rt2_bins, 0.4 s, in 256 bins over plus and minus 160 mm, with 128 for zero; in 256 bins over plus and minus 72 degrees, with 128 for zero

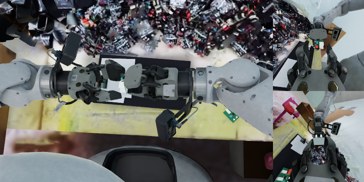R 281 -51 157, 0 100 0, 50 0 87, 36. L 283 -31 157, 0 -100 0, -87 0 50, 55. Camera 157 -201 942, 13 16 -98, 3 -99 -16

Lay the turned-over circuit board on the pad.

0 128 128 128 128 128 128 205 129 127 128 128 128 128 205
